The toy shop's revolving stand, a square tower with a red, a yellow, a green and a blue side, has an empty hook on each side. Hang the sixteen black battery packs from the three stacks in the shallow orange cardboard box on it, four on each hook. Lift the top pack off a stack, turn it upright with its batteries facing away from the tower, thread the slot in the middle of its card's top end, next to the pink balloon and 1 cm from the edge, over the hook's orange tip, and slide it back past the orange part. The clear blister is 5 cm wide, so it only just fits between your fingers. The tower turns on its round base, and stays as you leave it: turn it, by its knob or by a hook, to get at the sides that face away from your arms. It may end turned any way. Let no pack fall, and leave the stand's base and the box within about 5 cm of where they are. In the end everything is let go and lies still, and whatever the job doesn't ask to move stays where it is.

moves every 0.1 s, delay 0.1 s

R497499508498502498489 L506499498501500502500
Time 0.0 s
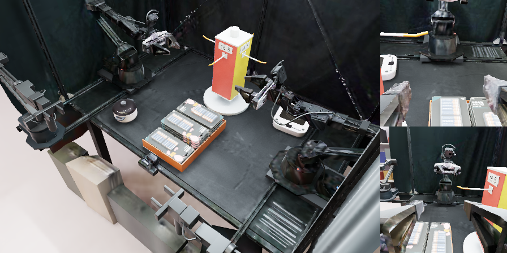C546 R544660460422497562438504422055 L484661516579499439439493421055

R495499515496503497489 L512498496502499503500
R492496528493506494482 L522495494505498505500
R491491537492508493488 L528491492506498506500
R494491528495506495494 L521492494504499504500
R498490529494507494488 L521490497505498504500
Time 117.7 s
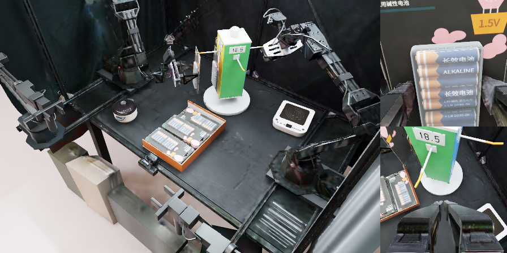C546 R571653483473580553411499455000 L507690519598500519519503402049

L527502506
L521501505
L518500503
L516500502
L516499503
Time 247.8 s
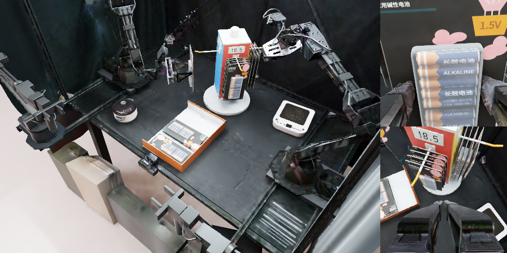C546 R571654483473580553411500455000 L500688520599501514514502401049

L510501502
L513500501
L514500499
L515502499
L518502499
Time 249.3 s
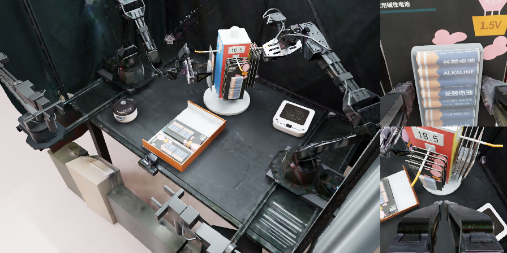C546 R571654483473580553411500455000 L523691524599503515515503401049

L511498500
L511499499
L511499500
L508499500
L505499500
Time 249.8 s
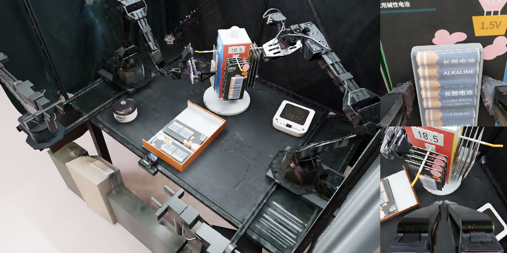C546 R571654483473580553411500455000 L526691524599502514514503401049

L503499499
L503499499
L503499499
L502499500
hold
hold
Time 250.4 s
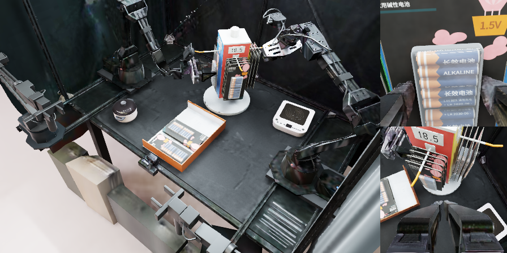C546 R571654483473580553411500455000 L527691524599503514514503401049

hold
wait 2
L501499500499500500514
L500499500500500500507
L500499500500500500505
L500498499
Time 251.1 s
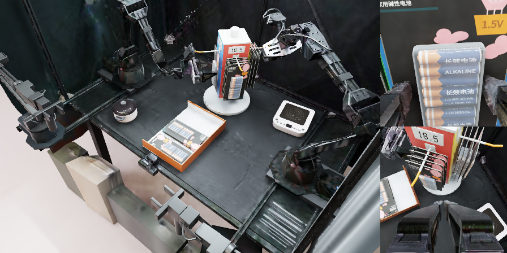C546 R571654483473580553411500455000 L528691524599504515515502401054

hold
hold
L491499498
L483499497
L475500493501502503500
L471503489503503508500
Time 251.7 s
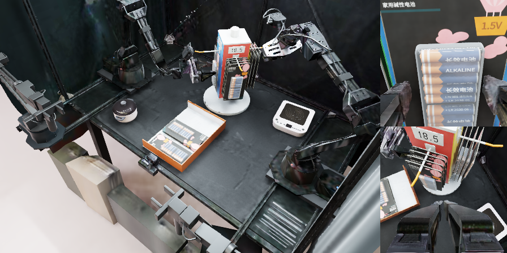C546 R571654483473580553411500455000 L525690524599503515515501401054

L474507485505504514500
L477510481506506518500
L480512477506507521500
L482511473505507521500
L483510468504507520500
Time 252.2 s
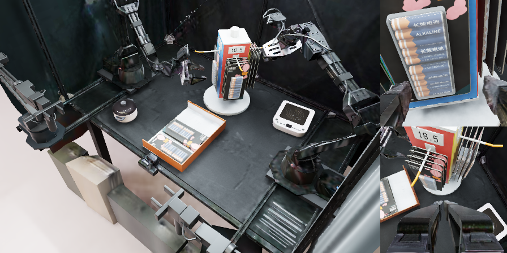C546 R571654483473580553411500455000 L516693517596525510507513401054

L483510466504508520500
L484511465504508520500
L484512464503508521500
L484513463503508521500
L484515462503508521500
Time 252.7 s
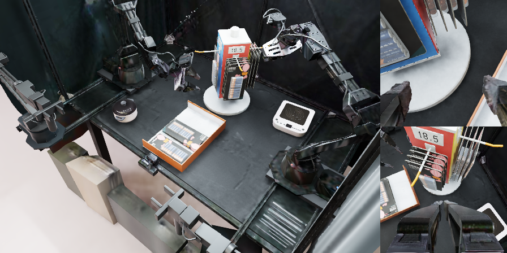C546 R571654483473580553411500455000 L510697504585553504492521403054

L485515462503508520500
L484515462503508520500
L485515462503508521500
L485515462504508521500
L486515463503508520500
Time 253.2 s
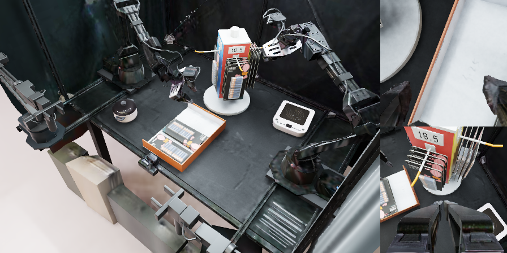C546 R571654483473580553411500455000 L504704489565576500473522406054

L486515464503508520500
L487514465503508520500
L487513467503508520500
L488513469502508521500
L490514472502508521500
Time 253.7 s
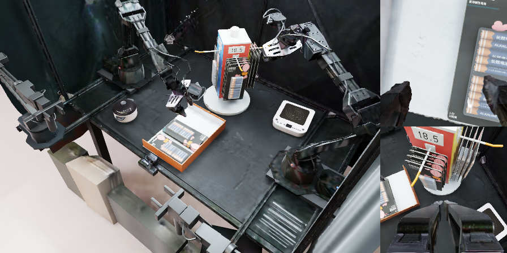C546 R571654483473580553411500455000 L499710476541591499457519412054

L492513475502508520500
L493512477502508520500
L493512479502508520500
L494512482502508520500
L498515489500504513500
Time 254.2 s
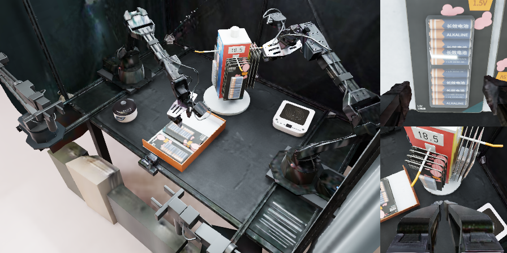C546 R571654483473580553411500455000 L495717465507600502440506420054

L500516494499501505500
L502514496
L502512498
L500512500
L500511501
